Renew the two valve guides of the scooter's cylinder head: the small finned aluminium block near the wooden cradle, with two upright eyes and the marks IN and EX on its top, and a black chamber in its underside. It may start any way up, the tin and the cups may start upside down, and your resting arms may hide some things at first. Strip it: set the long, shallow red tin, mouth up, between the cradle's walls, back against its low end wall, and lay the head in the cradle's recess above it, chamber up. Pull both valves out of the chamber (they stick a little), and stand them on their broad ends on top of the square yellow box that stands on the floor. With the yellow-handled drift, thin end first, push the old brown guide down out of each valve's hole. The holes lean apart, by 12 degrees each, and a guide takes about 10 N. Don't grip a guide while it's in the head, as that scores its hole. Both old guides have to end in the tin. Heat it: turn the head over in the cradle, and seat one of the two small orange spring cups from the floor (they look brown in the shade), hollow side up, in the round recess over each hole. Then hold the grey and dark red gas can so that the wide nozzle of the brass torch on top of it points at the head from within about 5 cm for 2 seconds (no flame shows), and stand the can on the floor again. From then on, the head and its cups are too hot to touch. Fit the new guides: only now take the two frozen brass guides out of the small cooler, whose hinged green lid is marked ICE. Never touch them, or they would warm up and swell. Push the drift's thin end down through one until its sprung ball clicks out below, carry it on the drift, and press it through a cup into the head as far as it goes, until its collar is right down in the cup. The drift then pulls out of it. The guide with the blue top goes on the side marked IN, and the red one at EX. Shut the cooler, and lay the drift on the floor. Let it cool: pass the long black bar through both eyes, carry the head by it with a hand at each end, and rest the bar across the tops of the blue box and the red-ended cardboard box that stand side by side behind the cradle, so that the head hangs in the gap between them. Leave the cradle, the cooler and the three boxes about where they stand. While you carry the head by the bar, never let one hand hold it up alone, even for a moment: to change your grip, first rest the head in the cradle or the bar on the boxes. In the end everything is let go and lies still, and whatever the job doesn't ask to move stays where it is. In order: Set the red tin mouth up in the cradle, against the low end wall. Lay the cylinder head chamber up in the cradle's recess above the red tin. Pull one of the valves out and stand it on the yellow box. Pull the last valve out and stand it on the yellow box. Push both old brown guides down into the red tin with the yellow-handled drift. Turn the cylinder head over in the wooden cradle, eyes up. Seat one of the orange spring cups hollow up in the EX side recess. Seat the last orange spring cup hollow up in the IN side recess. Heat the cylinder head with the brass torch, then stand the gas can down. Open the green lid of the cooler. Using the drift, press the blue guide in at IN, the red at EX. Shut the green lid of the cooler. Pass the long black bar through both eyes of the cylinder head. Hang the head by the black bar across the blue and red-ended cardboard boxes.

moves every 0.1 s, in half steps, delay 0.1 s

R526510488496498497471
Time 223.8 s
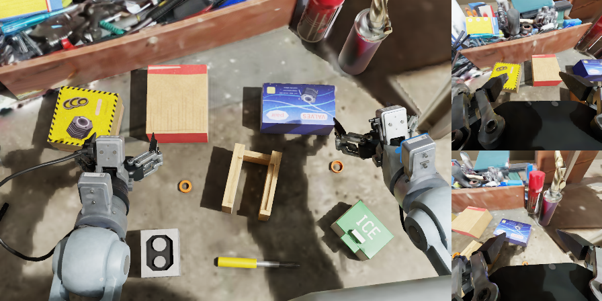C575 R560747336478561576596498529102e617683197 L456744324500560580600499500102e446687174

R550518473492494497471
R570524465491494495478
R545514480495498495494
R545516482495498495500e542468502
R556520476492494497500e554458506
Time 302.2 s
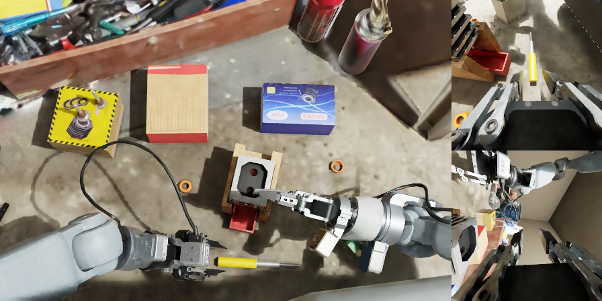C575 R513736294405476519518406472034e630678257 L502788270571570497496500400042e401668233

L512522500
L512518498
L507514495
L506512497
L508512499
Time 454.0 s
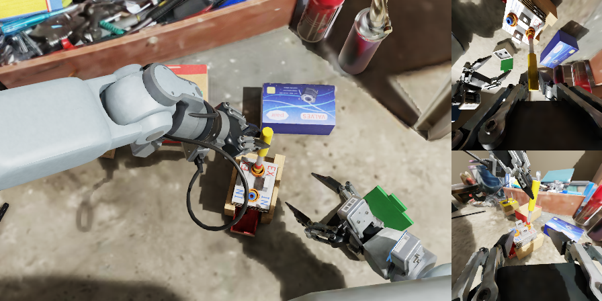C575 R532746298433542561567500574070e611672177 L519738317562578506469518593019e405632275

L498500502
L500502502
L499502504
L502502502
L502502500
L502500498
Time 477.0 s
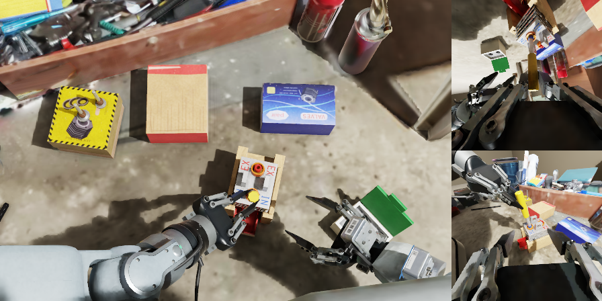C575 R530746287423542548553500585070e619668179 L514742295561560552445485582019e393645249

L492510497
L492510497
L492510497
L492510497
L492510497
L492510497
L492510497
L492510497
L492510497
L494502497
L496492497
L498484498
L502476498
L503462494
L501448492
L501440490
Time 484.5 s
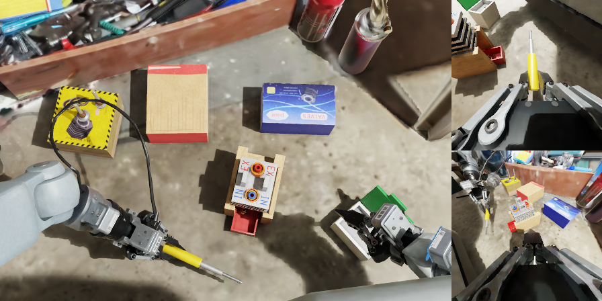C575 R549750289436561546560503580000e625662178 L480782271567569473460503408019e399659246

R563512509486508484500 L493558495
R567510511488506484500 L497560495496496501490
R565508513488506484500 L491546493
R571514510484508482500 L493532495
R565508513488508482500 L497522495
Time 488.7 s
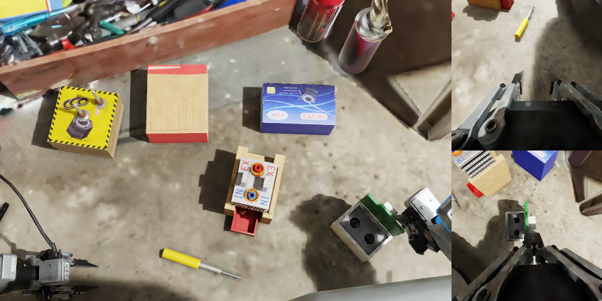C575 R578766288472591532575500566000e640657193 L436785261565576503511494401037e388646222

R467504473e506494503 L432498482499474504500
R468506471 L432498480497474504500e494486469
R467512473 L430498482497476506500e496486469
R467516475 L431498486499474504500
R471518478e497508504 L431498486499474504500
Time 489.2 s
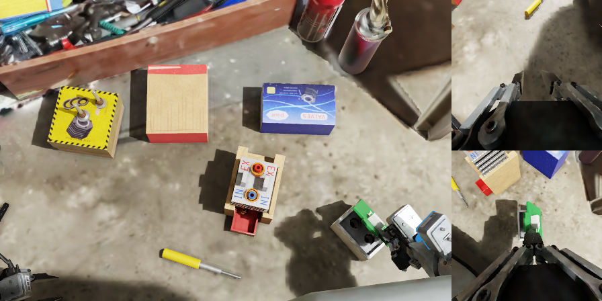C575 R571768281472591531575500566000e639657191 L419785256559579515534493406037e386641215

R474522482e501508510 L428500482499474506500
R476526483 L428498484499474506500
R478528483 L430498480497474506500
R480528487 L430498480499474506500
R485528490 L430498482499474504500
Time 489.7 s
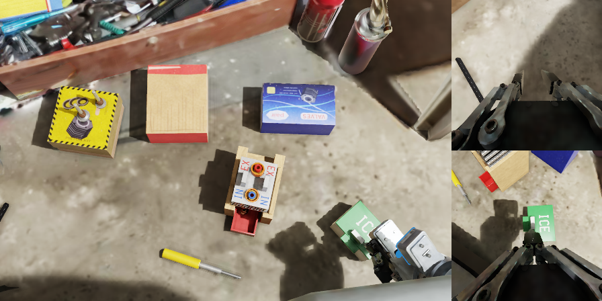C575 R565774276472591531575500567000e638660192 L401785251550582527555494417037e385638212

R487528494e500514514 L430500480497476504500
R490526497e503510519 L428500482499476506500e503502480
R494522497 L428500482499476506500e503502478
R496518497 L428498482499474506500
R496510501 L428498484499474506500
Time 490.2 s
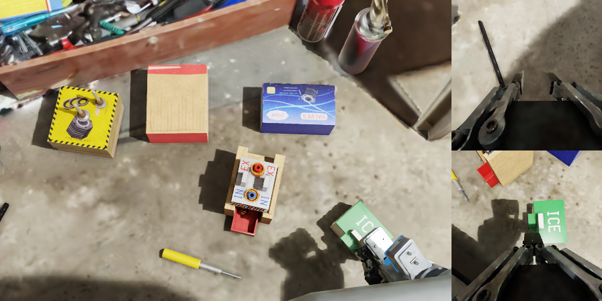C575 R563780274472591531575500566000e637663194 L383785245539585535573495431037e385638208

R497504504 L430500482499474506500
R500504500e508500513 L428500484499474506500
R502488498e518488515 L430500482497474504500
R505472495 L428500484499476506500
R503460496 L428500484499476506500
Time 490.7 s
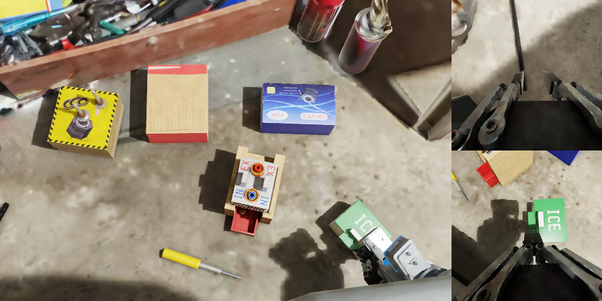C575 R563779273472591531575500566000e639661195 L364785240526588541587498450037e386639206

R507448493 L459500492499486504500e506510483
R513444492 L486498502e504504484
R511448491e535452513 L500496512
R506470497e529468522 L505498509
R503474496 L505500509
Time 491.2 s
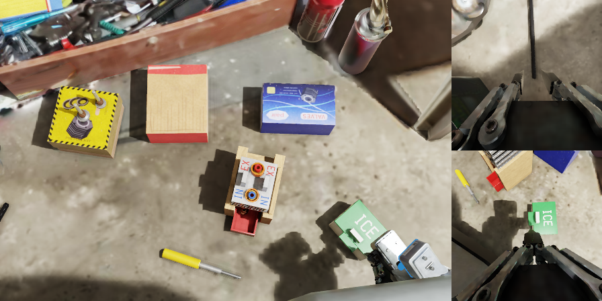C575 R566767272472591532575500566000e645652196 L357785237520589541591500458037e387640204

R501474492 L503498510
R505472497 L503498510
R506478501e521474523 L503498508
R504482501e524476530 L501500504
R500484498
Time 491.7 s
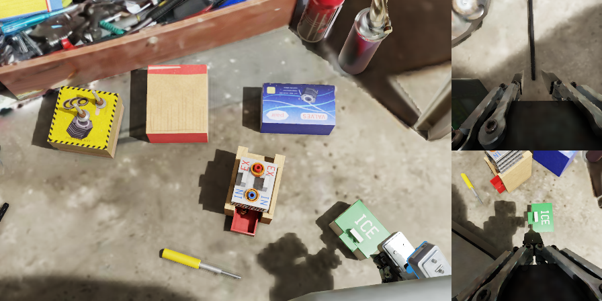C575 R567762270472591531575500566000e649646199 L357785238520588542591500458037e387640204

R499482496
R502482498
R504486503e516480527
R502492502e514488526 Le504504488
R498496502 Le504504488
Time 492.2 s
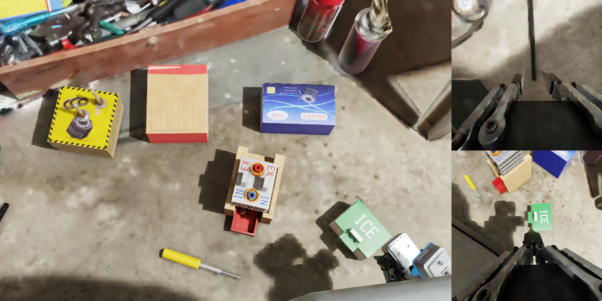C575 R567760269472591531575500566000e652642202 L357785239520588543591500458037e387640204

R496496501
R497498504 L501500496
L500500500
hold
hold
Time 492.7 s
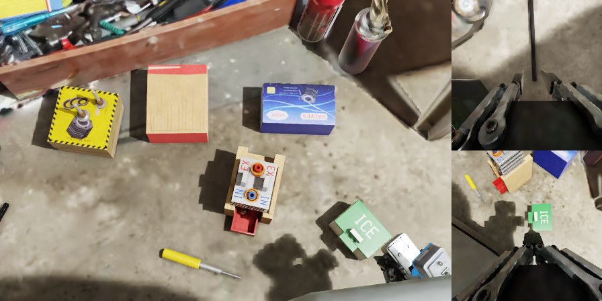C575 R567759269472591531575500566000e652642204 L357785239520588543591500458037e387641203

hold
hold
hold
L511516510
L518528517500498498500
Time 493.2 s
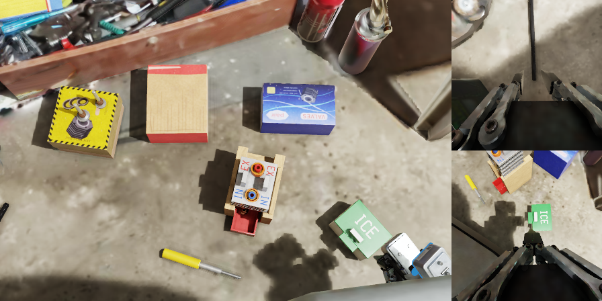C575 R567759269472591531575500566000e652642204 L358786238520589542591500458037e388642203

L519530525
L507520519
L500516516502498502491
L498516514502498502491
L500514512500500500493
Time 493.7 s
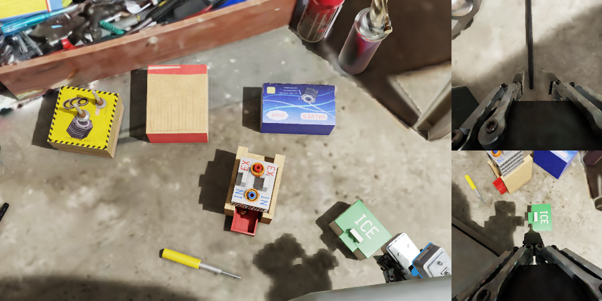C575 R567759269472591531575500566000e652642204 L362793242520588543591499459030e389647203

L498512512
L496510512
L499508508502500502495
L499506506500500502495e505510491
L499504506500500500490e507510491
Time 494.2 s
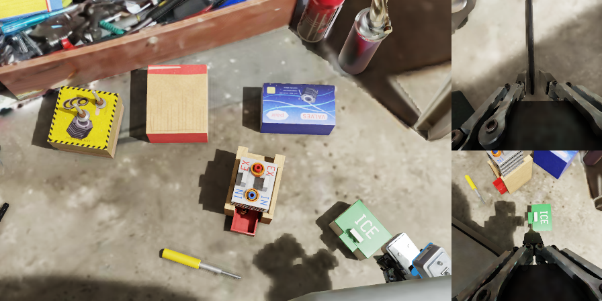C575 R567759269472591531575500566000e652642204 L362795243520588542591499459026e391650203

L501504508502498498492
L502504502500500500479
L504504501500500500482
L504504501500500500489
L504504501500500500489
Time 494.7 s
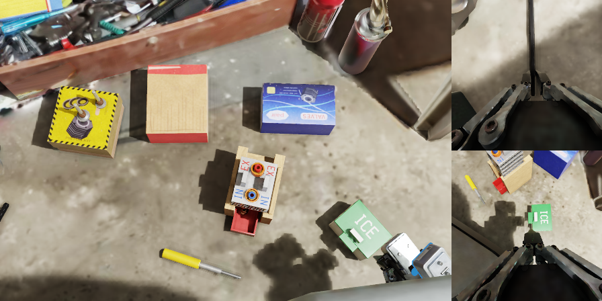C575 R567759269472591531575500566000e652642204 L361795244520588543591500459012e391650202

L504504501500500500489
L504504501
L504504501
L504504501
L504504501
L504504501
L504504501
L504504501
L504504501
L504504501
L504504501
L504504501
L504504501
L504504501
R475492517507496509540 L504484501
R451484533515492520540 L504466501
R464488525512492516540 L502470500
R467492522512492514540 L506470503
R451486533518490519530 L511464508500502498490
R464490523512494514518 L503470506
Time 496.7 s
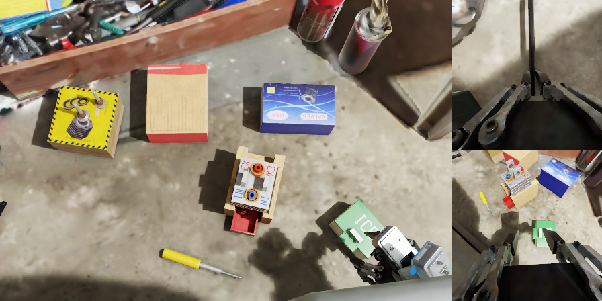C575 R556755276458582539570502571058e652643205 L362789244520588542591499459012e388643202

R471494520510494512506 L525480522500512500490
R460490525512492516500 L549480537500520500490
R460490529512492516500 L549474551504520499490
R464490527512492514500 L553476554502520498490
R464490525514492514500 L553478552502522498490
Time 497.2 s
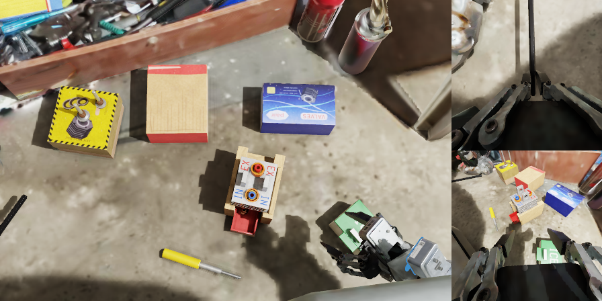C575 R546752282444570544565503576070e651649206 L370783250525589539585499447012e385635204

R462490527514492514500 L556474560504524499490
R475496517509496509500 L538482544502516500490
R475494519509496511500 L538480546502514500490
R467490522510492514500 L546480547502520500490
R464490529512492514500 L556474560504524499490
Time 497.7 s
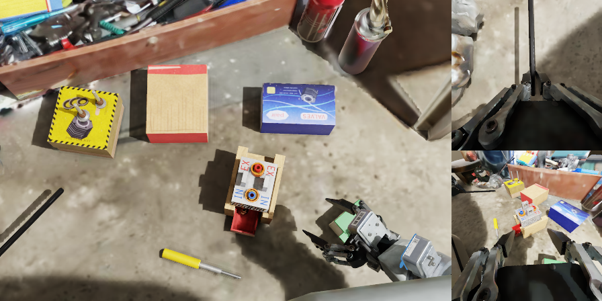C575 R538750288434559547560502580070e648655206 L381779260531589534574499433012e384631206

R475494521509496509500 L540480546502516498490
R475494519509496509500 L538480546502516498490
R467490520510492514500 L546480547502520500490
R462490527512492516500 L556474560504522499490
R477496521509496509500 L542480544502516498490e502510498
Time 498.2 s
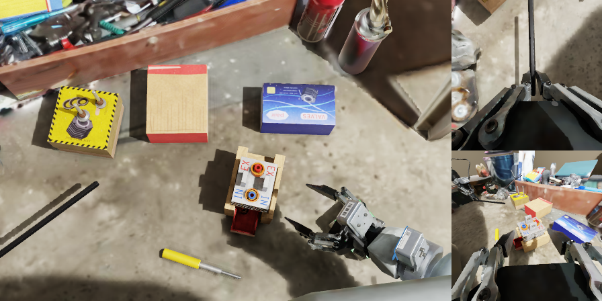C575 R529746293425546548555501584070e644662208 L392775270537589528561499421012e384631207

R491502509 L540480544502516498490e502514498
L546480545502520500490
L559476557502524498490
L542480546502516498490
L538480548504516499490
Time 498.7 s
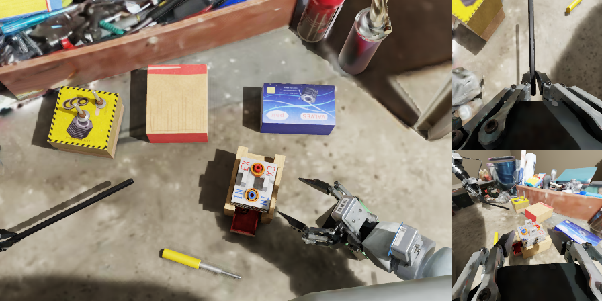C575 R527746295424543549554500584070e642665208 L404771280542588521546499411012e385635209

L544480545502520500490
L558474561502522498490
L540478546502516498490
L538478546504516499490
L544480545502520500490
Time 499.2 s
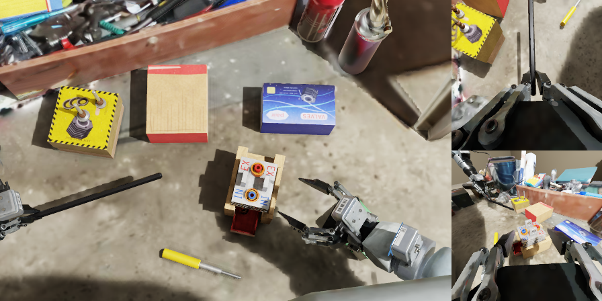C575 R527746295424543549554500584070e642665208 L414767289544589513530499405012e386641213

L560474559502524498490
L540480546502516498490
L536480545504516499490
L540480544502520500490
L557474556502522498490
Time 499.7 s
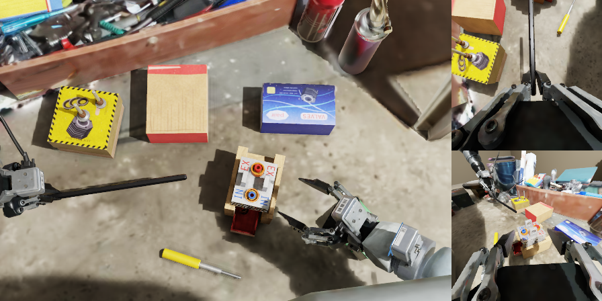C575 R527746295424543549554500584070e642665208 L424763299547588506514499401012e388648219

L537482542502516500490
L535482541502516500490
L541482542500520500490
L557476556502524498490
L535482541502516500490
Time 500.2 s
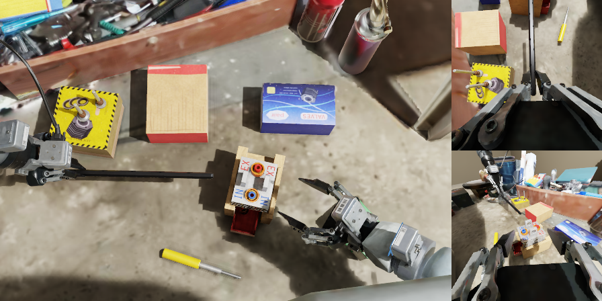C575 R527746295424543549554500584070e642665208 L436759309547588498496499400012e392655229

L531488539502514500490
L527496534500514500490
L537496536500516498490
L524496530500512500490
L519496525502510500490
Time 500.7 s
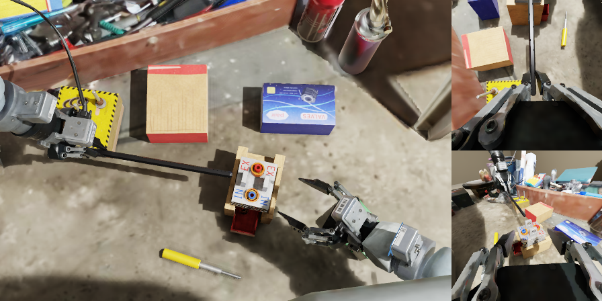C575 R527746295424543549554500584070e642665208 L446757318547588491482499402012e398660240

L510496516e501486524
L503506506e496484518
L494514503
L496516501
L499514504
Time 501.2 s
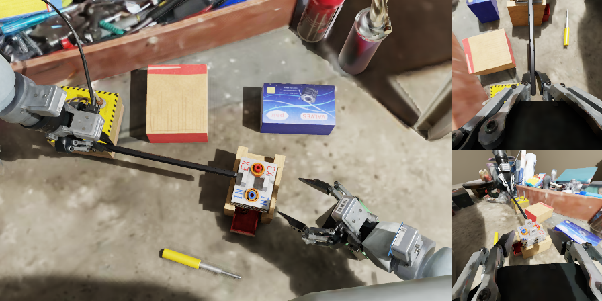C575 R527746295424543549554500584070e642665208 L447759319546588490479500402012e399659244

L500514502
L500516502e500494512
L500512500e498490512
L496502501
L495496503
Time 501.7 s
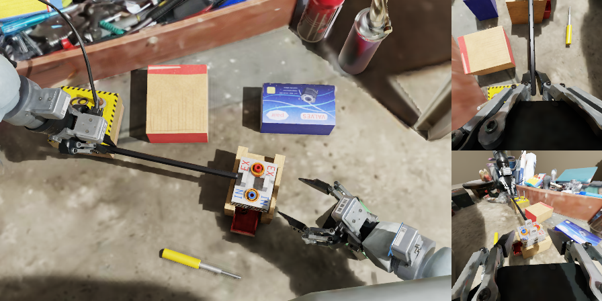C575 R527746295424543549554500584070e642665208 L448762319546588490479500402012e399659246

L497498504
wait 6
L504496501498502498490
L510494499
L512496500
L512498498
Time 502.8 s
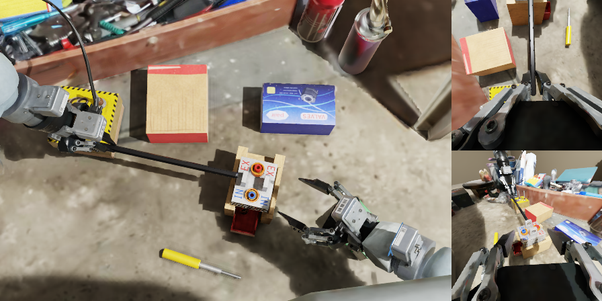C575 R527746295424543549554500584070e642665208 L448761320547588490479500402012e399659247

L510500497
L508500497
L508502497e495488507
L508502497e495486507
L505500495
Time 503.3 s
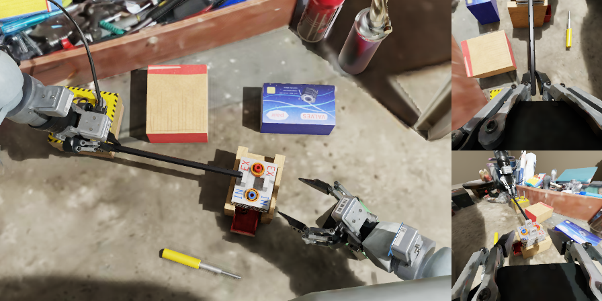C575 R527746295424543549554500584070e642665208 L450761320547587490479500402012e399658247

L508498497
L513500496
L517500496
L515500496
L513500496
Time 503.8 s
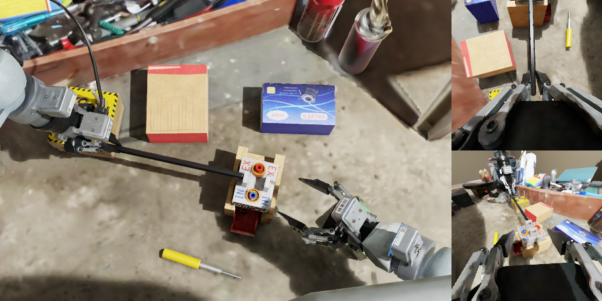C575 R527746295424543549554500584070e642665208 L451761320547588490479500402012e398657247

L511502495
L511502495
L508502497
L506500499
hold
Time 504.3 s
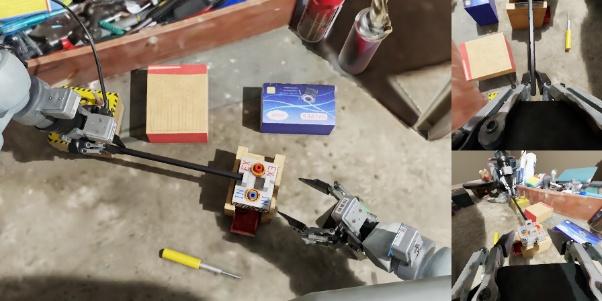C575 R527746295424543549554500584070e642665208 L452761319547588489478500402012e399657247

L496498501
L496498501
L496500501
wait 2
L492500503
L486500502
L490500503
L490500503
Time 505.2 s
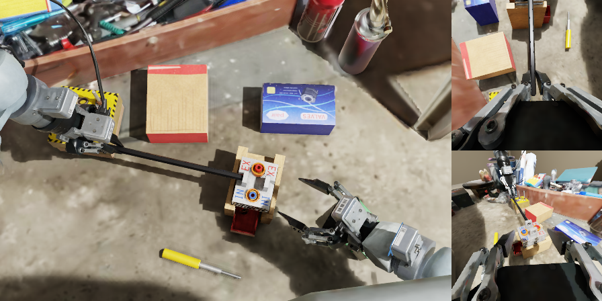C575 R527746295424543549554500584070e642665208 L451761319547588489478500402012e399657247

L488500502
L483500504
L483500504
L489500505
L496500501e497488508
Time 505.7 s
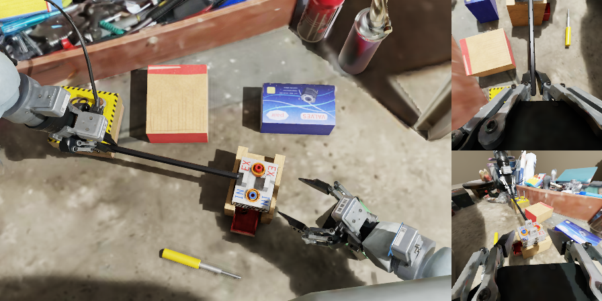C575 R527746295424543549554500584070e642665208 L448761320547588490479500402012e398657248

Le497488508
L496500499
hold
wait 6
L500500498499500496490
L501498496499500492490
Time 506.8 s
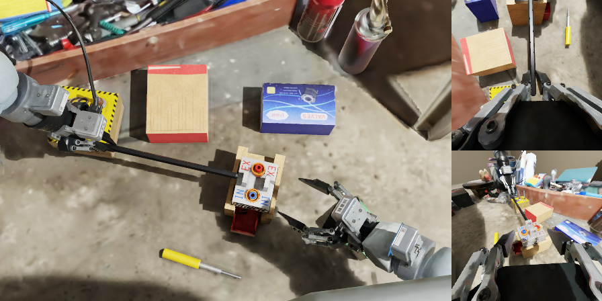C575 R527746295424543549554500584070e642665208 L448761320548587489478500402012e398655248

L499500496
L499502496
hold
hold
hold
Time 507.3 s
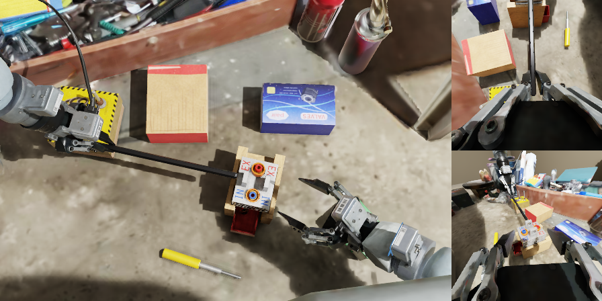C575 R527746295424543549554500584070e642665208 L448761319550586489478500402012e398656248

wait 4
L508498499
L516498498500502502490
L516498498
L514498498
L506500501
L506500501
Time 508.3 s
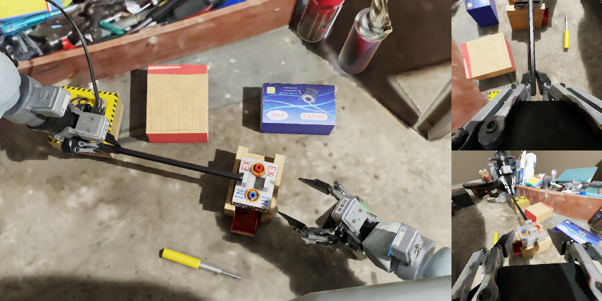C575 R527746295424543549554500584070e642665208 L450761319549586488478500403012e398656248

L506500501
L508500499
L512500500e497490508
L514500498e497490508
L516498498
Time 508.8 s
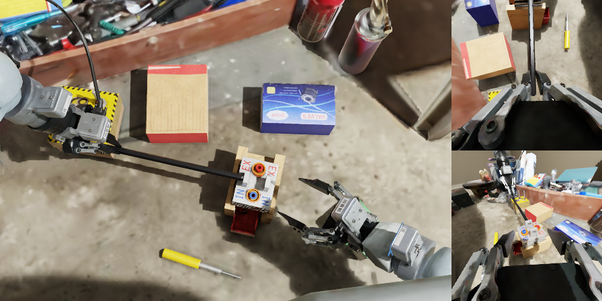C575 R527746295424543549554500584070e642665208 L451761319549586489478500402012e398655249

L519498497
L516498498
L510498497
L506500499
L506500499
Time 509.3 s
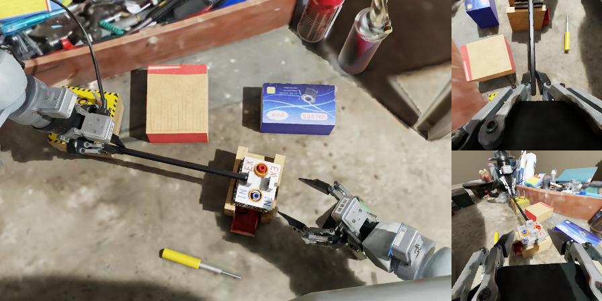C575 R527746295424543549554500584070e642665208 L452761319549586489478500402012e398655249

L506500499
L506500499
L506500499
L506500499
hold
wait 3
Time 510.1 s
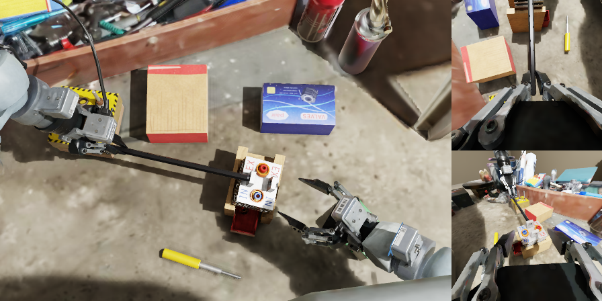C575 R527746295424543549554500584070e642665208 L453761319549586489478500403012e398655249

L494500501
L488500502
L488500502
L485498504
L485496504
L481498505
L481498507
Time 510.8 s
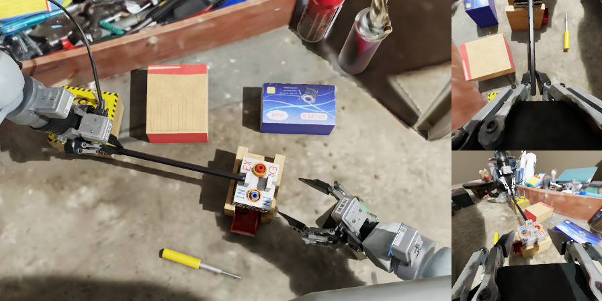C575 R527746295424543549554500584070e642665208 L451761318549586488477500403012e398655249

L483498508
L491496507
L491496505
L491498505
L493498505
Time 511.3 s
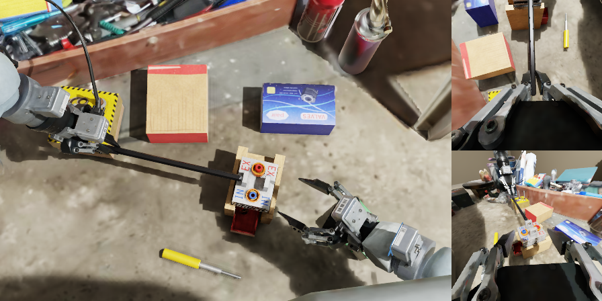C575 R527746295424543549554500584070e642665208 L450761319549586488477500403012e398654249

L495498503
hold
hold
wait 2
L494502497499498504490
L491502495501496508490
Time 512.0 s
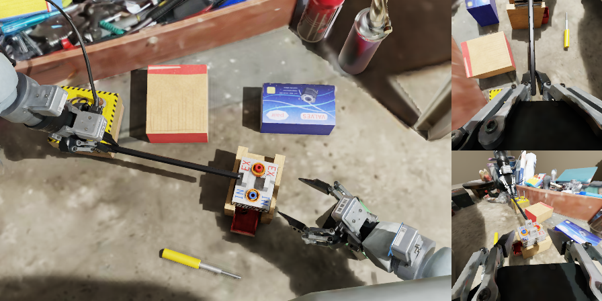C575 R527746295424543549554500584070e642665208 L449761319549587489478500402012e398654249

L497500495
L505500495
L505502495
L503502496
L503502496
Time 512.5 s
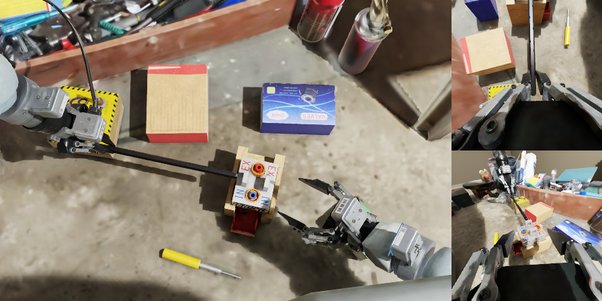C575 R527746295424543549554500584070e642665208 L448761319546588490479500402012e397653248

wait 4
L502502502502500502490
L503502506501500504490
L506502503
L508504501
L506502501
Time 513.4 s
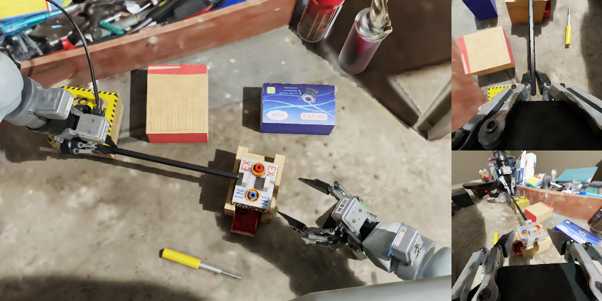C575 R527746295424543549554500584070e642665208 L448762319545589490479500402012e397653248

L508500501
L508500499
L508500499
L506500499
L506500499
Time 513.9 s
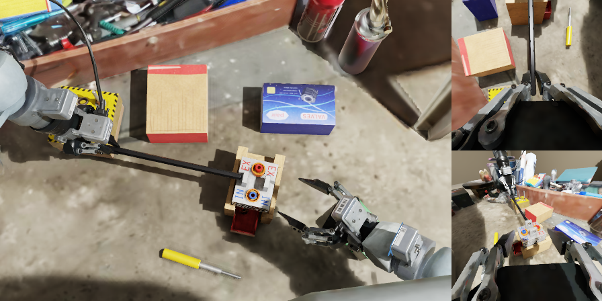C575 R527746295424543549554500584070e642665208 L450762319545589490479500402012e397654248

L508500499
L508500499
L512500498
L515500496
L512500498
